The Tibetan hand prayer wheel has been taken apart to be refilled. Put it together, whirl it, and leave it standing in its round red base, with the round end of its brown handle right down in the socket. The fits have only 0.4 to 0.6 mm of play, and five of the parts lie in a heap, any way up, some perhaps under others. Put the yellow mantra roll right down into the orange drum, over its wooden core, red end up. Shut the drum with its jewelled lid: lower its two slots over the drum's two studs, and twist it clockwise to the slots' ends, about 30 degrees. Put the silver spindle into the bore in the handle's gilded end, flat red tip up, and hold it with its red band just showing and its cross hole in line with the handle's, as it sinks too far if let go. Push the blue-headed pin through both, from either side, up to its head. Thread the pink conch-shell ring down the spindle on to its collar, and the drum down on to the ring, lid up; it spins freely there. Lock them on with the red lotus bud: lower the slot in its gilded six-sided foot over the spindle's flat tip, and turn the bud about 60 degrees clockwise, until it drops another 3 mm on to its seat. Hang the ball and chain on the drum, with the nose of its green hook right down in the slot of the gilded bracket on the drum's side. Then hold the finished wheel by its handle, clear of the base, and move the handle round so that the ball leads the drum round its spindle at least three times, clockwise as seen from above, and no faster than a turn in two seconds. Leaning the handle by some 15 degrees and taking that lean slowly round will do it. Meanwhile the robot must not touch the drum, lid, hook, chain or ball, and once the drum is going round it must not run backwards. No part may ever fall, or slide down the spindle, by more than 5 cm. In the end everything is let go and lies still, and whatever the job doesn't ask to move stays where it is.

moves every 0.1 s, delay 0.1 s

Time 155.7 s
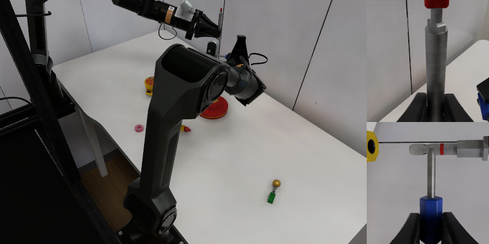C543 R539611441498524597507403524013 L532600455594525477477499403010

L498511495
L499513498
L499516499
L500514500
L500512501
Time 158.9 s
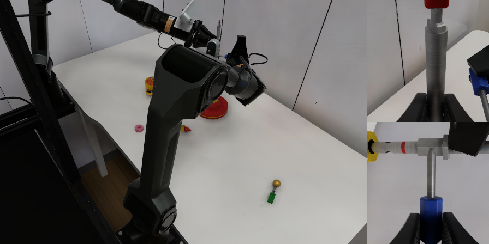C543 R539611441498524597507403524013 L531607453593526475474500403010

hold
hold
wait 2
L500502500
L500503500
L500503501
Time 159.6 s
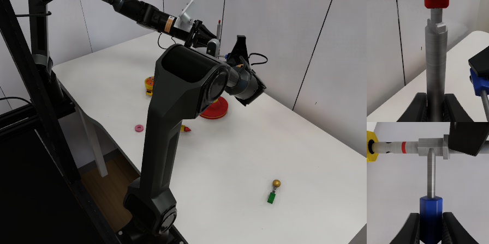C543 R539611441498524597507403524013 L531607453593526475475499403010

L500504501
L500505501
L500506500
L501506500
L501506499
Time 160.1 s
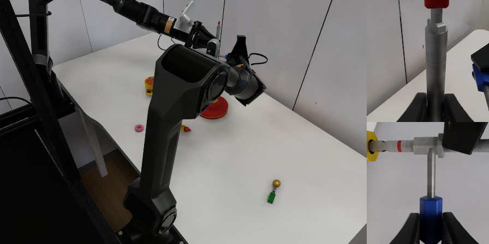C543 R539611441498524597507403524013 L531608454594526476475500403010

L500505499
L500505499
L500505499
L501503499
L501502498
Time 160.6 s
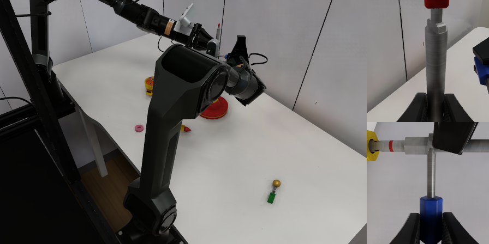C543 R539611441498524597507403524013 L531610454594526476475500403010

hold
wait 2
L500502500
L500504501
L500506500
L500508501
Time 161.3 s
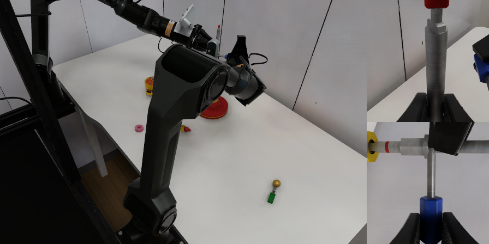C543 R539611441498524597507403524013 L531611453594526476475500403010

L500507500
L500506500
L500506500
L500504500
L500503500
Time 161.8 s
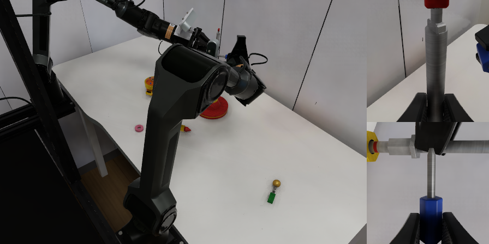C543 R539611441498524597507403524013 L531614454593526476475499403010

hold
hold
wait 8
L500501499
hold
hold
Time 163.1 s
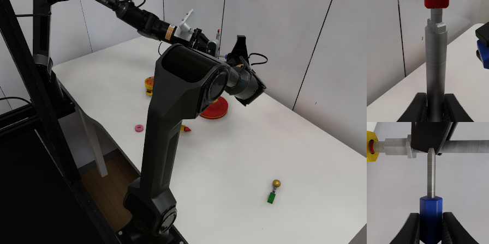C543 R539611441498524597507403524013 L531614454594526476475499403010

hold
hold
R508512504
R517523508500501500490
R516520508
R516516511
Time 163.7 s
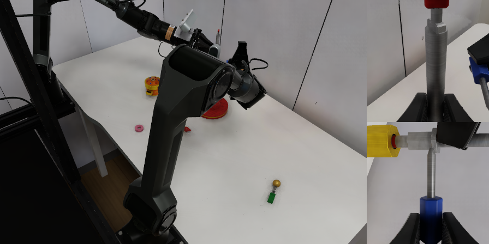C543 R541618442498527596508404527013 L531614454594526476475499403010

R514511514503500499490
R513511515503499499490
R509504511503499499490
R504501511503499499490
R503500511503499499490
